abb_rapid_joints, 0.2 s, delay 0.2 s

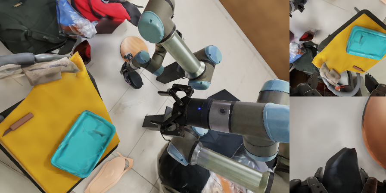R joints 83 -18 138 -210 -90 -148, 317 -100 44, 0 0 -100, -62 -79 0, 70. L joints 73 -127 111 -103 -82 -15, 367 266 776, 49 0 -87, -2 100 -1, 88. Camera 603 389 1247, -36 -27 -89, -86 -28 43
T_ROB_R: MoveAbsJ [83.1,-18.2,138.2,-210.4,-89.8,-147.9], vmax, fine, tool0;
T_ROB_R: g_MoveTo 69.7;
T_ROB_L: MoveAbsJ [73.3,-127.5,111.2,-102.5,-82.4,-15.4], vmax, fine, tool0;
T_ROB_L: g_MoveTo 87.6;

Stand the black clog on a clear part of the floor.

T_ROB_R: MoveAbsJ [87.7,-17.6,136.9,-209.7,-89.8,-151.7], vmax, fine, tool0;
T_ROB_R: g_MoveTo 30.2;
